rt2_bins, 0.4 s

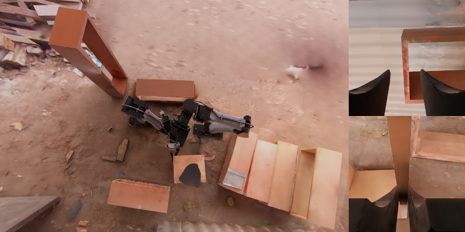R 230 18 125, 98 13 -13, 13 -99 2, 12. L 152 43 393, 96 -29 -1, 0 2 -100, 43. Camera 244 23 1340, -23 -3 -97, -14 99 0

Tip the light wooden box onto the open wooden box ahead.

0 128 128 128 128 129 129 255 128 128 128 128 128 128 127
